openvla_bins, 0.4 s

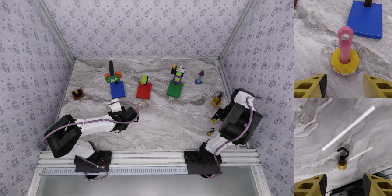R 410 156 934, -19 67 72, 74 58 -35, 42. L -187 73 982, -33 -35 88, 91 -36 20, 43. Camera 957, -1 -50 -86

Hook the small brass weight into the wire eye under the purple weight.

128 128 128 128 129 129 115 128 128 128 128 128 128 116
